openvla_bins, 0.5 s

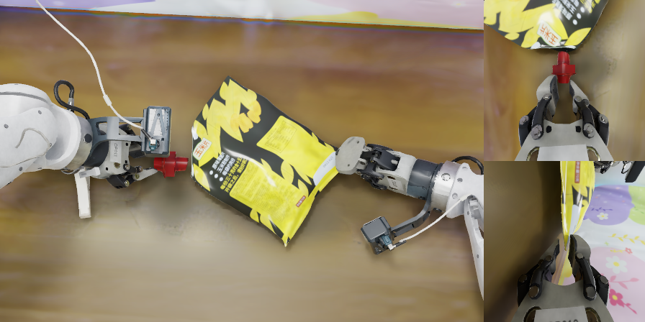R 154 -6 1074, -88 -27 39, -27 -39 -88, 16. L -139 4 1073, 61 18 77, 1 97 -24, 20. Camera 1055, 0 -30 -96

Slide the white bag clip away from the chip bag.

128 128 128 128 128 128 26 138 128 127 130 128 132 0
